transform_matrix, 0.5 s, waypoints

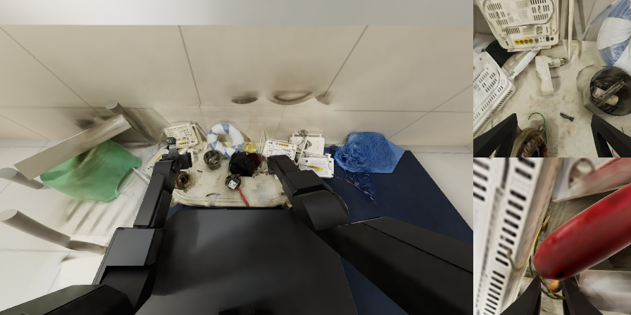R 582 -195 22, 34 -21 -92, -94 -10 -33, 18. L 544 287 200, 70 6 -71, 8 -100 -1, 69. Base. Camera 219 23 749, 51 1 -86, 0 -100 0
right matrix: 0.019 -0.939 0.344 0.582 -0.973 -0.096 -0.209 -0.195 0.229 -0.330 -0.916 0.022; gripper: 0.018
left matrix: 0.710 0.081 0.700 0.544 0.053 -0.997 0.061 0.287 0.702 -0.006 -0.712 0.200; gripper: 0.069
base: 0.000 0.000 0.000

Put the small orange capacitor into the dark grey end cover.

right matrix: 0.359 -0.890 0.282 0.525 -0.926 -0.377 -0.009 -0.159 0.114 -0.258 -0.959 0.109; gripper: 0.000
left matrix: 0.710 0.079 0.700 0.544 0.052 -0.997 0.061 0.287 0.702 -0.007 -0.712 0.200; gripper: 0.070
